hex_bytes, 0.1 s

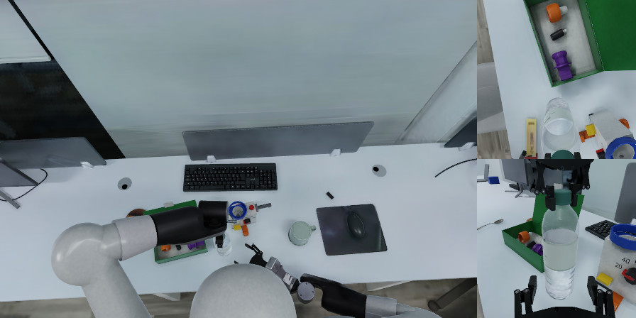R -8 1130 230, -84 13 53, 54 1 84, 68. L -86 1040 279, 0 100 0, 4 0 100, 31. Camera 1252, -2 87 50, 100 2 0

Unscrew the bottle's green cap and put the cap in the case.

7FF803884800800800000800800800800800800FFF
